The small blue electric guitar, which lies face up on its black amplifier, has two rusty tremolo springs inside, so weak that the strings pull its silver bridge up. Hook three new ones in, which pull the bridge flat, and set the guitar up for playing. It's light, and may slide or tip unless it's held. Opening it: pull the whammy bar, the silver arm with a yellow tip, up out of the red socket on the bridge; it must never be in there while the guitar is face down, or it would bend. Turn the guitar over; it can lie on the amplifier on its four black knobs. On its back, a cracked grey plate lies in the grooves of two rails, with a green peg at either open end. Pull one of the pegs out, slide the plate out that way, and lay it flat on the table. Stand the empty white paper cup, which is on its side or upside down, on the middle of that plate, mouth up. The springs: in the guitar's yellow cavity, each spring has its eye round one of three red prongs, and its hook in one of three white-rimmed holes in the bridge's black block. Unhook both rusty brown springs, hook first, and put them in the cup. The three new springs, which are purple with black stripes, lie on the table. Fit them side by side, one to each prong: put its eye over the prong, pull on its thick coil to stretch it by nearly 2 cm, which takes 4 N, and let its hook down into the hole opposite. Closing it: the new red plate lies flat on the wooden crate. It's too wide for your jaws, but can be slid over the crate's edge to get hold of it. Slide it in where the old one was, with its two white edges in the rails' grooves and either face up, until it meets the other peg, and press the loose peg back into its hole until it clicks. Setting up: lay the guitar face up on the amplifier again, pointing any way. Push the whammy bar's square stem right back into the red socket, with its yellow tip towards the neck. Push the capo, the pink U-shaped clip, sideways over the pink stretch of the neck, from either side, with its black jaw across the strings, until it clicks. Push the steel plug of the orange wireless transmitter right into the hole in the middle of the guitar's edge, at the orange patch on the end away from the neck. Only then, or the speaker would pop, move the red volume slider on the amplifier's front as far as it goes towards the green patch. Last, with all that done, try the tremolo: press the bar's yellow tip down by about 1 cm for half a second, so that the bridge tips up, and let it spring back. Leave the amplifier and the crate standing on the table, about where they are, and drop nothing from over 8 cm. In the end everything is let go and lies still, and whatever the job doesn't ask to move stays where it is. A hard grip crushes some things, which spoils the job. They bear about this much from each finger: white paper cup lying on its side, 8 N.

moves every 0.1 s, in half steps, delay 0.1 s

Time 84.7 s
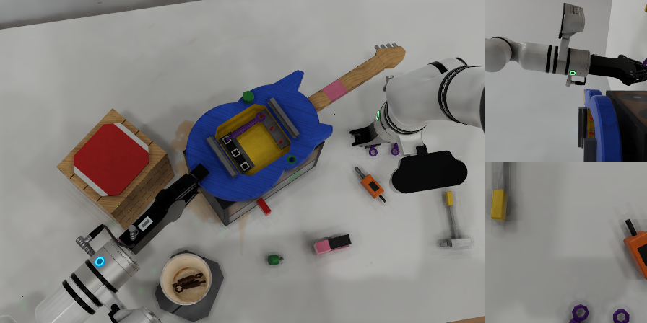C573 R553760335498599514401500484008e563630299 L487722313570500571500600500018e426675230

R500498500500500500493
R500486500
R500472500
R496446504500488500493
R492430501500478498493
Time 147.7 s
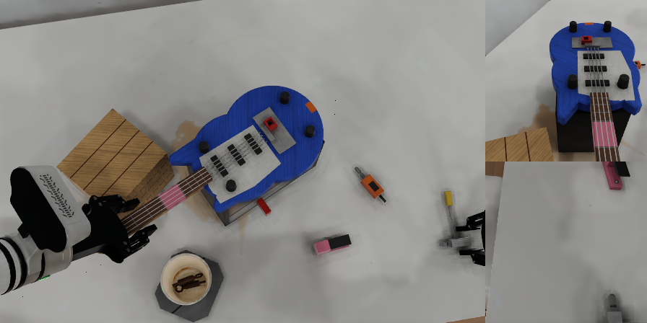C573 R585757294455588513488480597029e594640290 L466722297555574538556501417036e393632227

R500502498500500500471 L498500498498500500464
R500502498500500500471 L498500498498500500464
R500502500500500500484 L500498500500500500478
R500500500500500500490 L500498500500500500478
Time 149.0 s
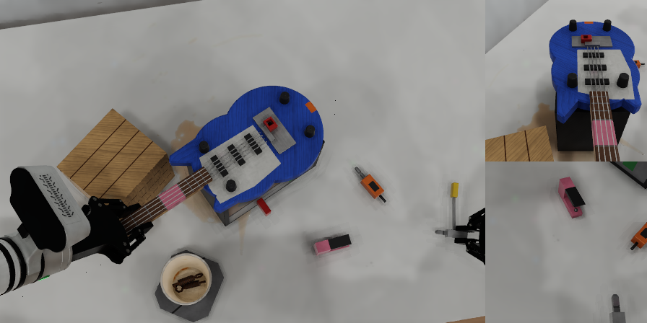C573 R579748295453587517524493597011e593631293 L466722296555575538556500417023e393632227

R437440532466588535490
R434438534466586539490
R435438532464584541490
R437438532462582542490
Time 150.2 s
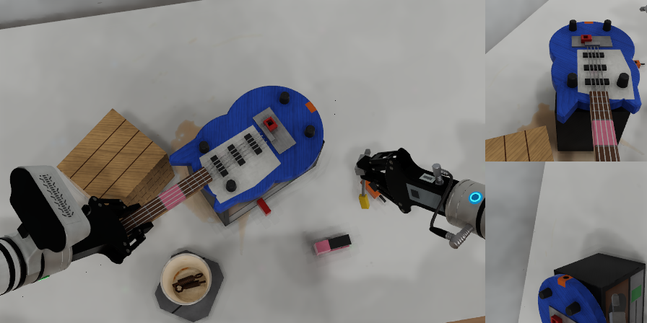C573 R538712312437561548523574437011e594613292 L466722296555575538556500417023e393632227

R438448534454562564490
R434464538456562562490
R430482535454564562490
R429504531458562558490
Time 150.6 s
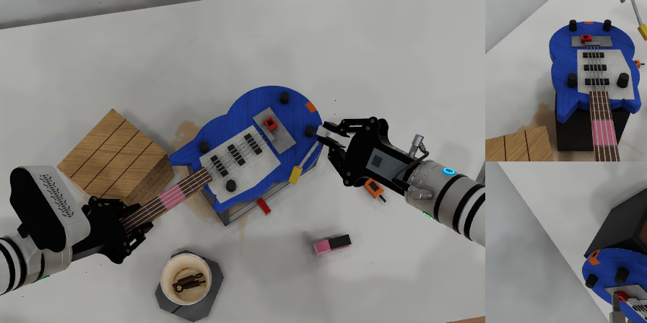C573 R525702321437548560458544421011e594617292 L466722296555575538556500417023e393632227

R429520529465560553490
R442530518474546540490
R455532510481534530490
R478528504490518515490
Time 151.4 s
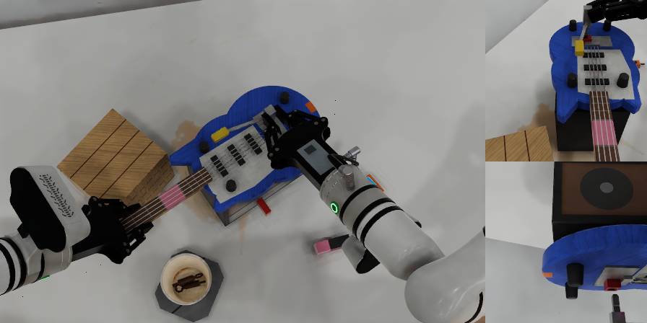C573 R510708328449542575418501443011e585642293 L466722296555575538556500417023e393632227

hold
R502500500
R502502502500500502490
R504504502
R504506502
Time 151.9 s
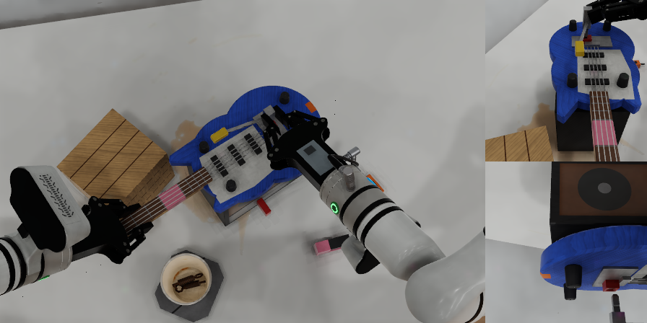C573 R509708328448542575418500443011e585642293 L466722296555575538556500417023e393632227

R504506502
R502506502
R500510500
R498510500
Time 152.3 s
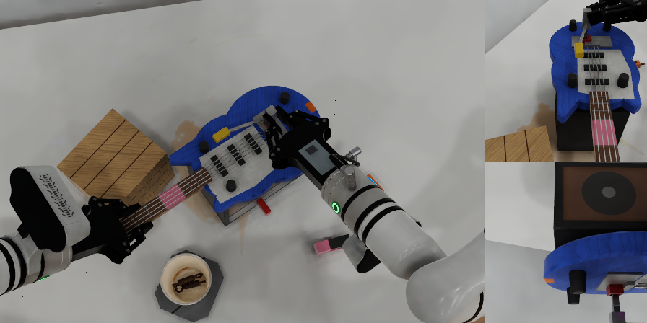C573 R510710329449542575418500443011e585643293 L466722296555575538556500417023e393632227

R498512498
R500514500
R500516500
R500516498
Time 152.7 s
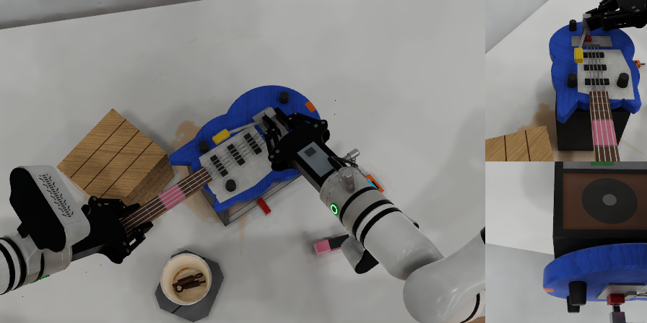C573 R510712329449542575418500443011e585644292 L466722296555575538556500417023e393632227

R500512498
R500510496
R500506496
R500506498
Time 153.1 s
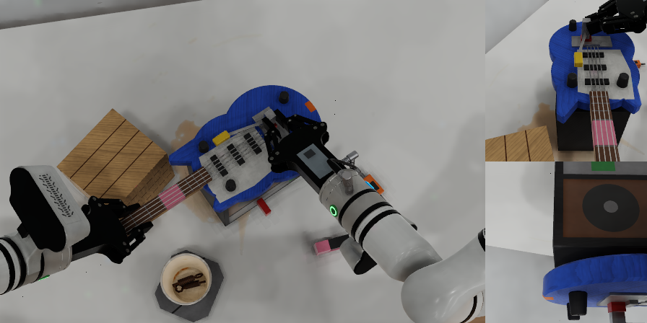C573 R510713329449541575418500443011e585646292 L466722296555575538556500417023e393632227

R500506498
R500506496
R500506496
R500506498
R500506498
R500506496
R500506496
R500506498
R500506498
R500506496
R500506496
R500506498498500500514
R500506498498500500513
R502504498498500500510
R502496502
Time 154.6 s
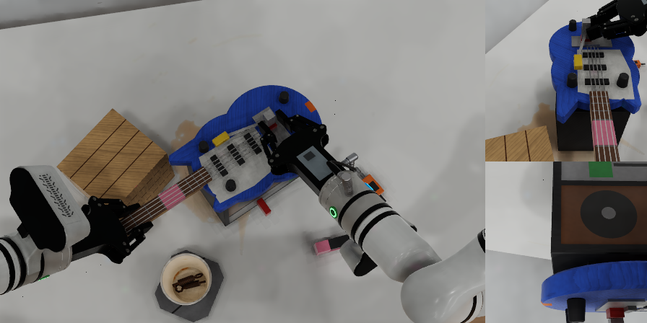C573 R510715328449542575418500443022e585646291 L466722296555575538556500417023e393632227

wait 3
R505486492
R512476483
R532474477508488483500
R548476477513478467500
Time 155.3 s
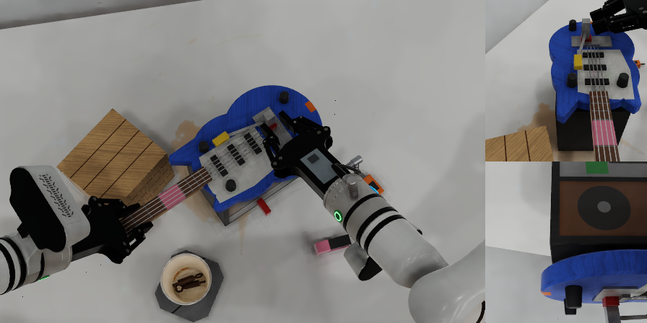C573 R512712325448543574419502441023e587644292 L466722296555575538556500417023e393632227

R566482484523464446500
R576492487531450429500
R577510493534446423500
R569522497534442421500
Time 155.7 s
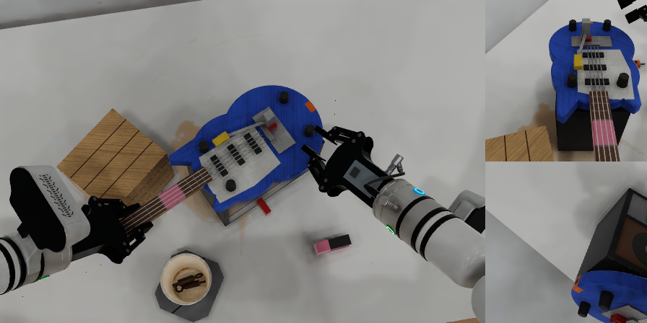C573 R526711320448554566451544425023e590629294 L466722296555575538556500417023e393632227

R555538493528440422500e452440519
R545546492526438422500e431458523
R533550491525430426500
R528554485521426428500
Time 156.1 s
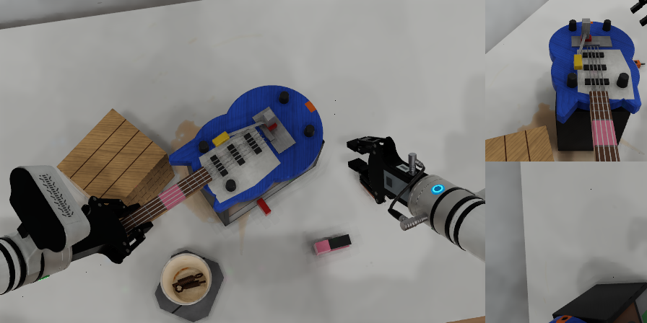C573 R539721317457570557521569431023e581618297 L466722296555575538556500417023e393632227

R528554485519420431500
R522554480514416435500
R526558482512412437500
R524560482508410440500
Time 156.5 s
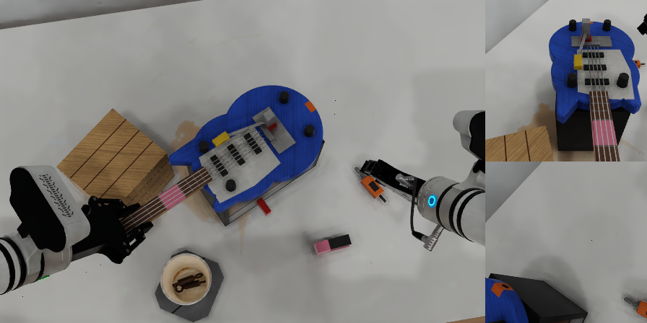C573 R548733314468584544584547472023e564616299 L466722296555575538556500417023e393632227

R526560482503408446500
R526560480501406450500
R524550482500416460500
R518544482497428468500
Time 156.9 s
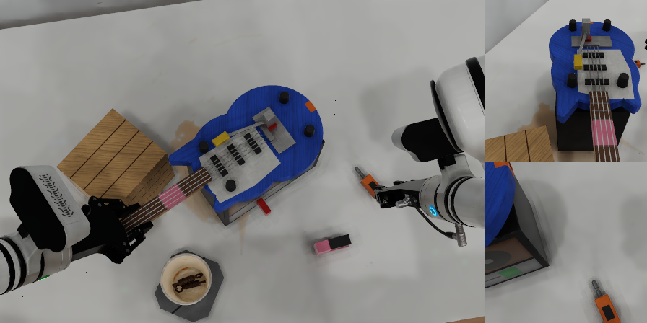C573 R555744310479593529593511534023e548621297 L466722296555575538556500417023e393632227

R513528489498452480500
R503516494497472490500
R502508498499488494500
hold
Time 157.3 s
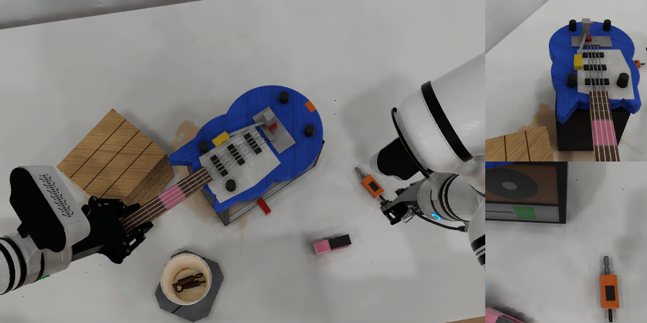C573 R558750308484596521580500561023e542625296 L466722296555575538556500417023e393632227

hold
hold
hold
R491506513500498500509
R482512524500498500509
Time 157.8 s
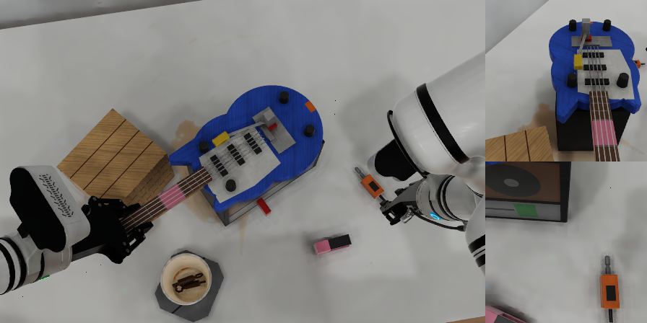C573 R558750309484597521579500561024e542625295 L466722296555575538556500417023e393632227

R470518537502498500506
R466524541
R475528528
R489532511
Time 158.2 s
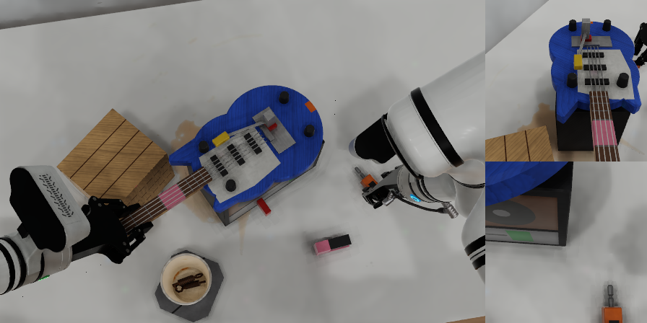C573 R552754316484596522579499562031e541627295 L466722296555575538556500417023e393632227

R500528496
R498518496
R500508496
R498504498
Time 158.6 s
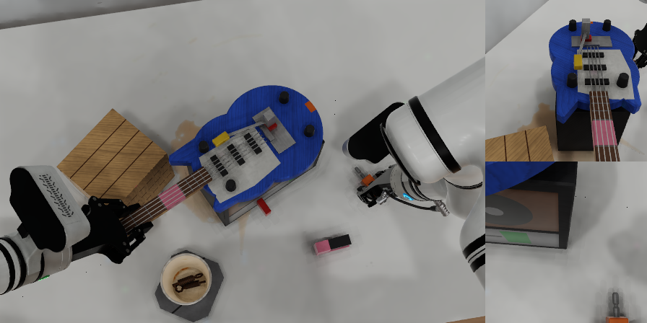C573 R552758317484596522578499562031e541630295 L466722296555575538556500417023e393632227

hold
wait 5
R500500498500500502469
R500500500500500500469
R502500502500500500482
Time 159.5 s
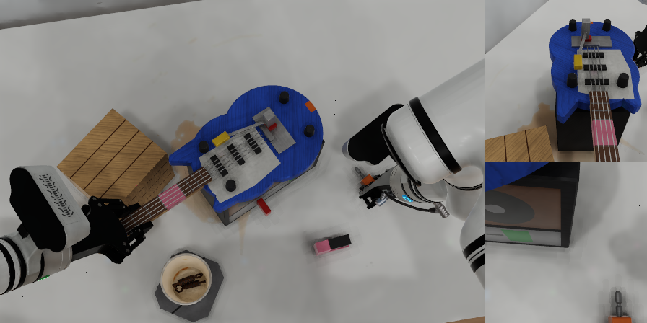C573 R551759316484596521578499562018e542630295 L466722296555575538556500417023e393632227

R502500502500500500484
R500500500500500500484
R500500500500500500484
R500484500
R500470500
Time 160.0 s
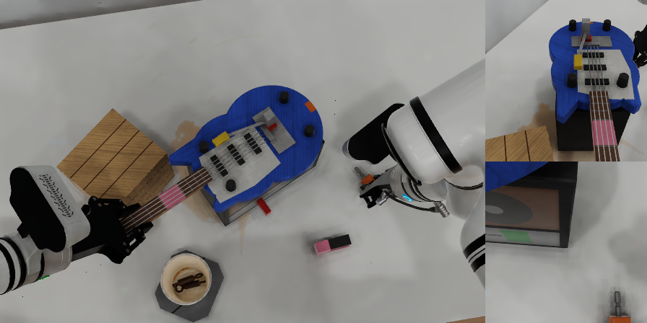C573 R552758316484596521578499562017e542630295 L466722296555575538556500417023e393632227

R492456515502484500490
R487446527504466498490
R479436552508436497490
R469432567510412497490
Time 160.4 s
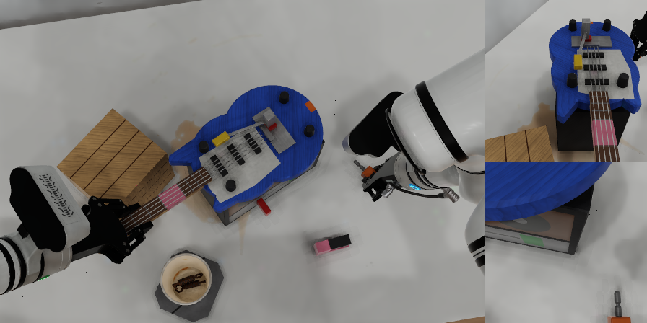C573 R550750319482597518565498576017e541623295 L466722296555575538556500417023e393632227

R464426579516402500490
R463426575518400500490
R461428571520402502490
R457430566520402502490
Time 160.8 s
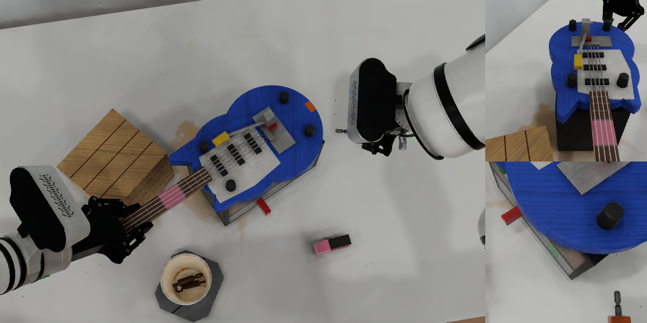C573 R543735333472595512499487599017e544617296 L466722296555575538556500417023e393632227

R465442551518420504490
R466454537516436504490
R478474516510464503490
R482488502504486502490
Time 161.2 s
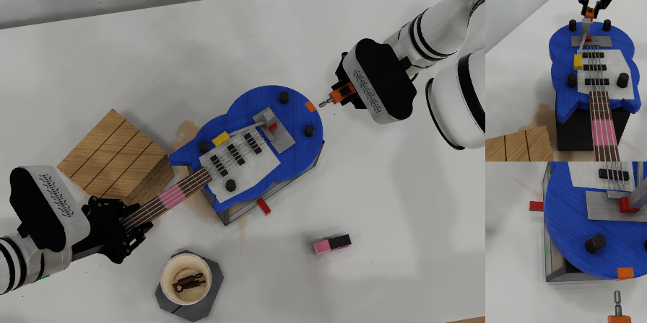C573 R536725342465593506448475582017e547617297 L466722296555575538556500417023e393632227

R490496495
R494498497
hold
hold
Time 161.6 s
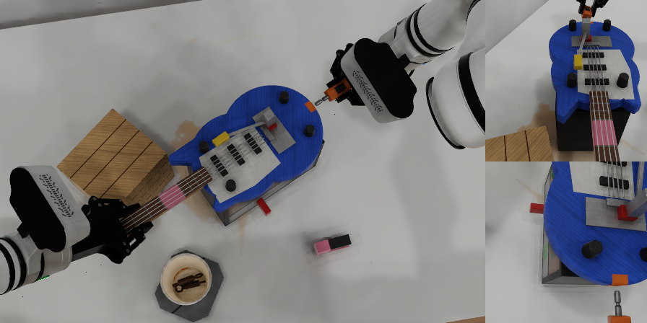C573 R534724342464593506446474580017e547616297 L466722296555575538556500417023e393632227

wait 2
R496500498500502498490
R496502498502504496490
R494502497
R494500495502502498490
R494500495
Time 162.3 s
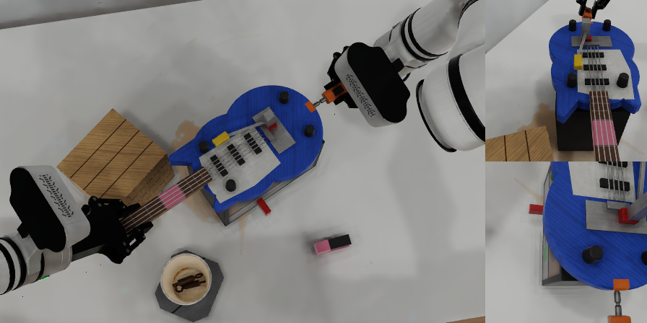C573 R533724342465594507447474580017e545615296 L466722296555575538556500417023e393632227

R494500495
R492500495
R491500493
R487500493
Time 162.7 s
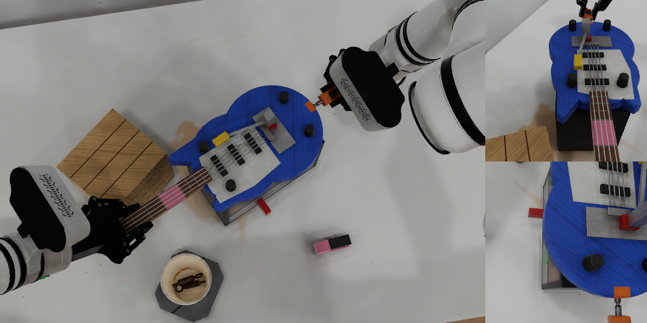C573 R532724340466594508447474581017e543614295 L466722296555575538556500417023e393632227

R487500493
R483500490
R481500488
R487500493
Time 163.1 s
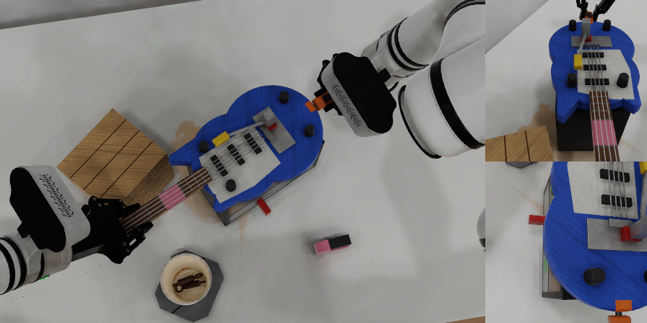C573 R529724339466594508447474581017e541613294 L466722296555575538556500417023e393632227

R490500495
R492500495
R492500495
R492500495
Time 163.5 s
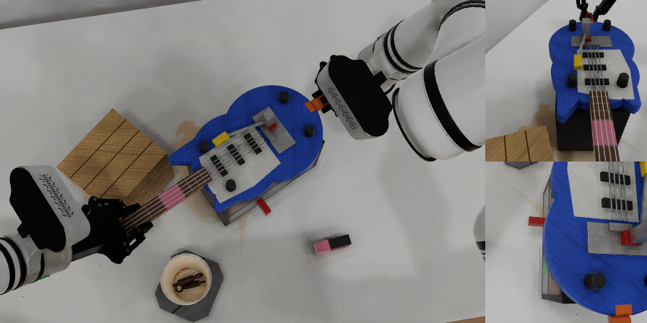C573 R529724338467594508447474580017e540612294 L466722296555575538556500417023e393632227

R492500495
R492500495
R492500495
R492500495
R492500495
R492500497
R492500495
R492500495
R492500495
R492500495
R492500495500498500514
R492500495500498500514
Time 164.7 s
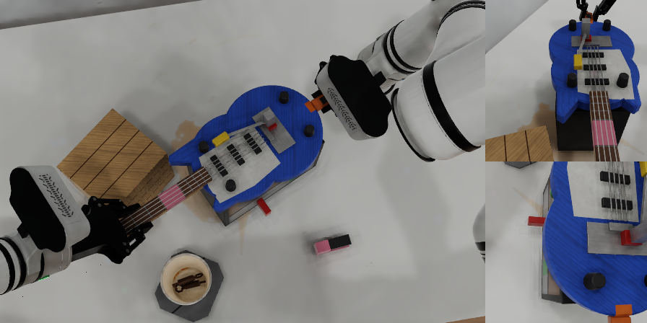C573 R529724338467594508447474580018e540612294 L466722296555575538556500417023e393632227

R494500497498500502511
R510500503
R510500503
R508500505
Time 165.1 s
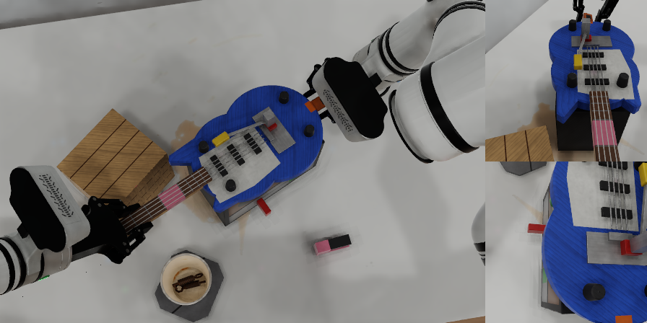C573 R527724337466594507446474580030e539613294 L466722296555575538556500417023e393632227

R504500504
R508486503
R512472499
R515460489494514501500
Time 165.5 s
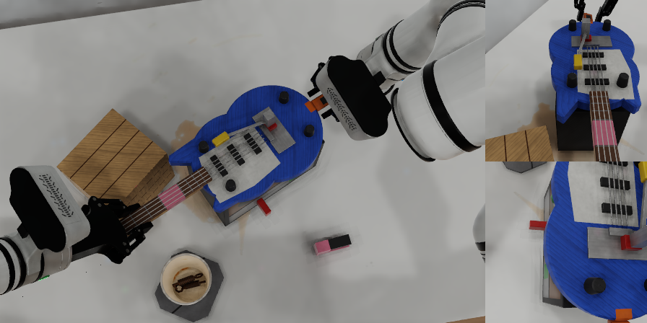C573 R529722338466594507447474581030e540611293 L466722296555575538556500417023e393632227

R518456480488530503500
R518466462477560506500
R517478447467584507500
R512490441463590506500
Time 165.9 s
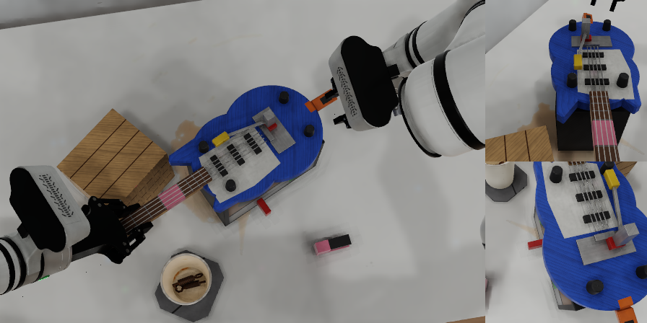C573 R533716331466594506478486597030e539605292 L466722296555575538556500417023e393632227

R504496440461592506500
R496506437461592506500
R492512437461590504500
R490520437462590502500
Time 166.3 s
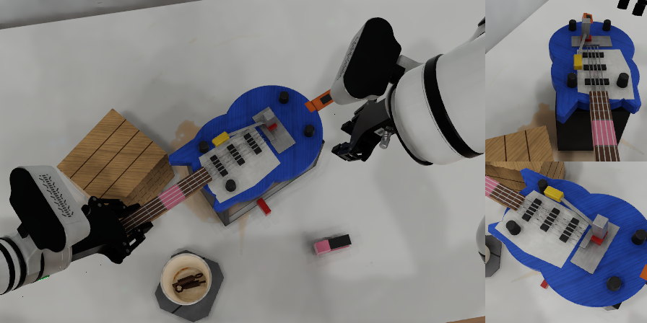C573 R534716319465594503548515587030e536601289 L466722296555575538556500417023e393632227

R490524439462590500500
R490530441462592500500
R487534445462592500500
R487540448460590498500
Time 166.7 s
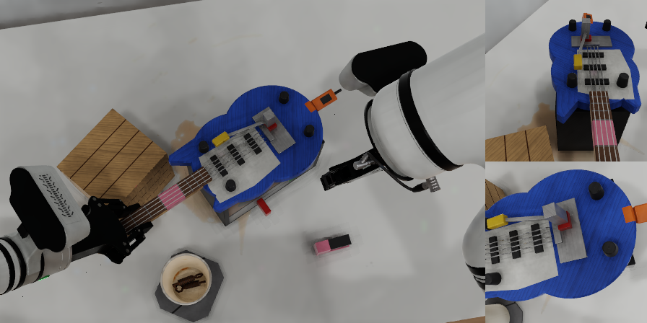C573 R532721307465594501590533527030e532603287 L466722296555575538556500417023e393632227

R487546450460590496500
R484552454460590494500
R480556454460590494500
R480556460462588494500
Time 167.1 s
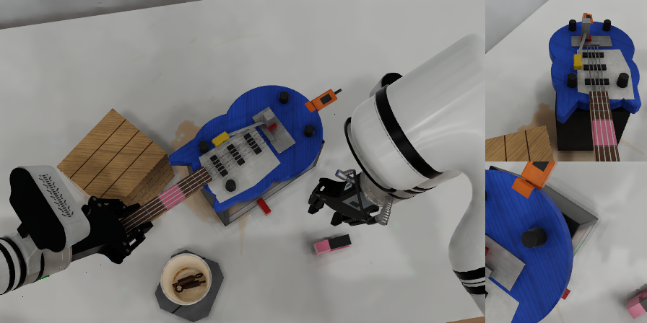C573 R528730298466594497583528452030e530608287 L466722296555575538556500417023e393632227

R479556464463588492500
R483550472469574493500
R484542474475560493500
R492528483482540496500
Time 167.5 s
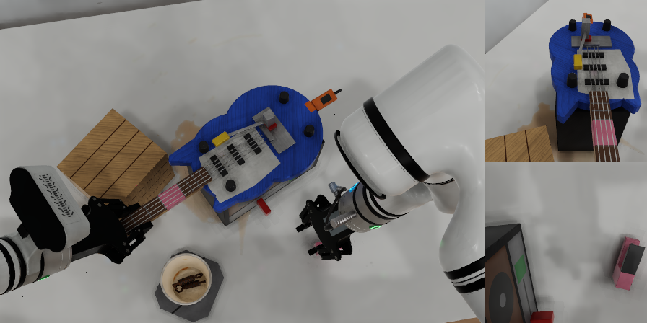C573 R523741290468594493534504406030e529614288 L466722296555575538556500417023e393632227

R495516489490522499500
R498508496496510500500
R498504498
hold
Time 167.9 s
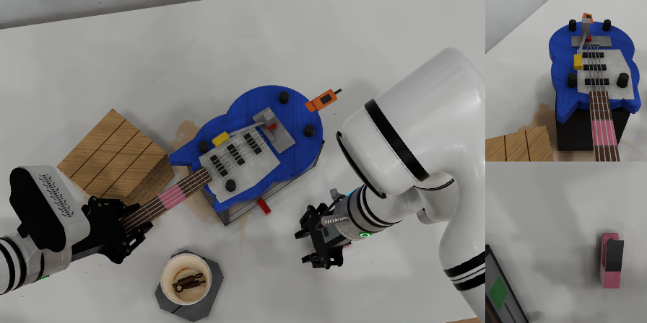C573 R523743289467594492525500403030e530616289 L466722296555575538556500417023e393632227

hold
R506516501
R516530504
R530548505
R534558505
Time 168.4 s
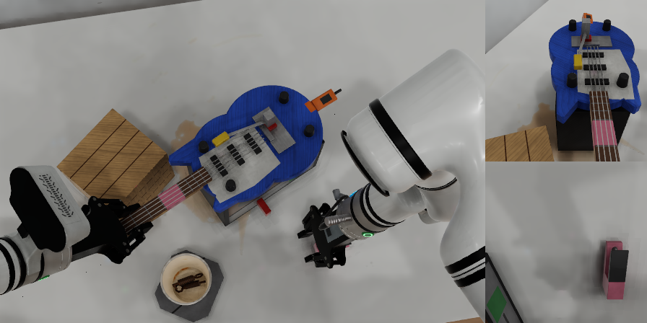C573 R525747290467594492525501403030e532620290 L466722296555575538556500417023e393632227

R524554500
R512544497
R504530498
R502520498
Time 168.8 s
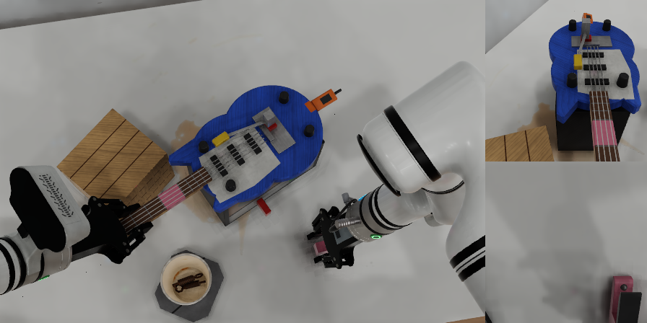C573 R529757291467594492525500403030e536629292 L466722296555575538556500417023e393632227

R500508498
hold
hold
hold
R500502500500500502470
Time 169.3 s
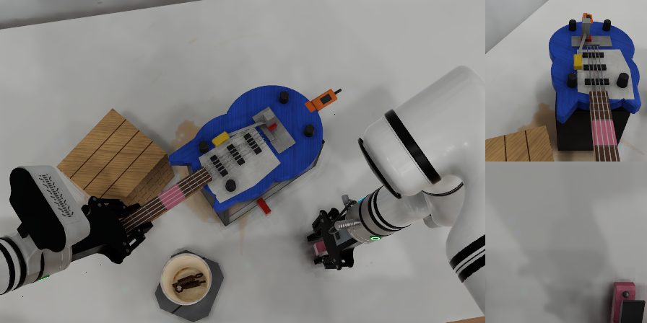C573 R529758291467594492525500403030e537631292 L466722296555575538556500417023e393632227

R500502500500500502470
R500500500500500500483
R500500500500500500486
R500500500500500500485
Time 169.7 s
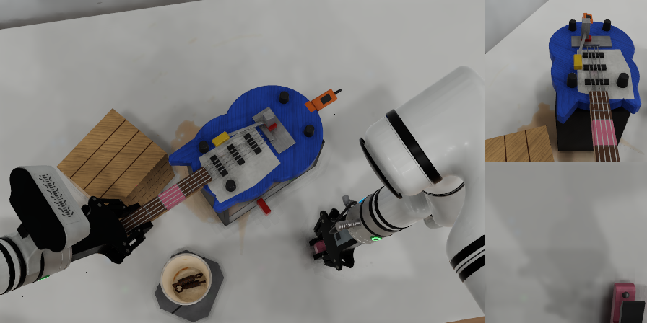C573 R529759291467594492525500403015e537631292 L466722296555575538556500417023e393632227

R500500500500500500485
R500486500
R500474500
R488454503502504500490
R478442502504508500490
R458422502508516497490
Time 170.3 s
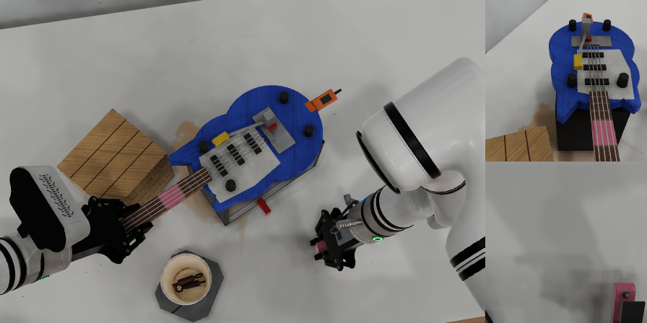C573 R528752290467594493523500403015e534624291 L466722296555575538556500417023e393632227

R444410501511524495490
R431402503511526495490
R433400508511528495490
R426400517512528497490
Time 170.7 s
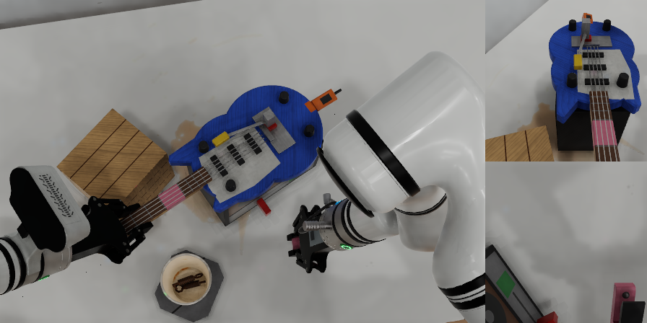C573 R517735289470595503504505400015e525606282 L466722296555575538556500417023e393632227

R424404521510528497490
R416410534510530499490
R409416547512532499490
R402436561512536501490
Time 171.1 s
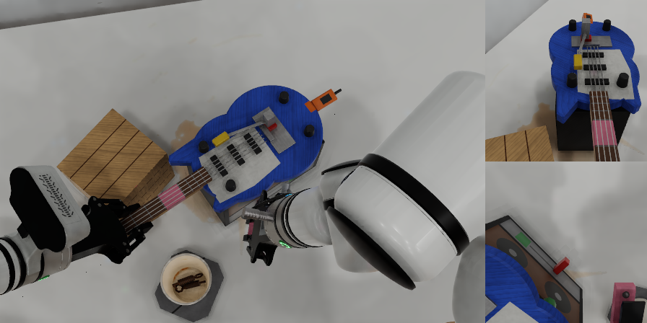C573 R501718292475596514480509402016e524587271 L466722296555575538556500417023e393632227

R403454571510540503490
R406482573506542505490
R406500573504542504490
R409514568499544506490
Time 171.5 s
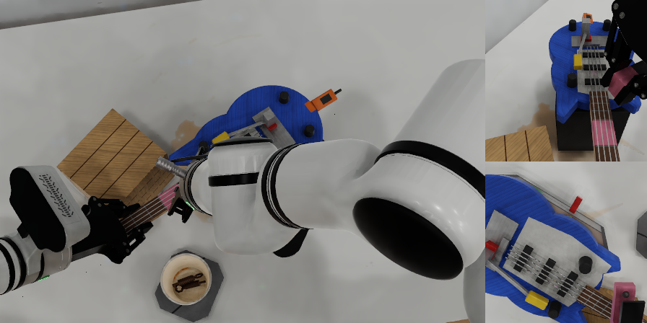C573 R480709306478594527453514413016e525587272 L466722296555575538556500417023e393632227

R407520563495546510490
R444550543491546511490
R476576524487548513490
R508574503489532507490
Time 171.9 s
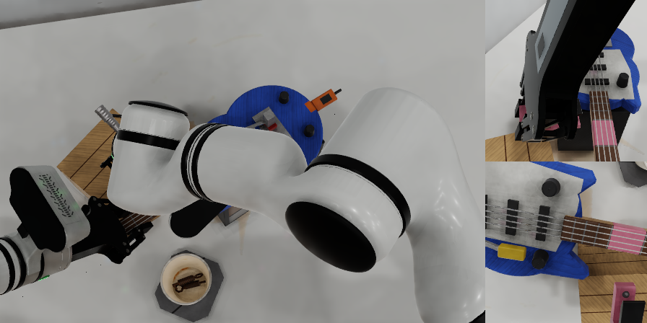C573 R464715318480593531425506434016e518602275 L466722296555575538556500417023e393632227

R517554490493516505490
R517528486496506504490
R513510485
R505500494
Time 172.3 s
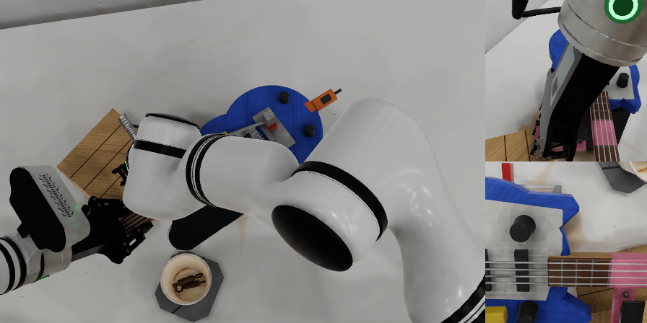C573 R467724317480594528418500443016e517609276 L466722296555575538556500417023e393632227

hold
R498498504
R498498504
hold
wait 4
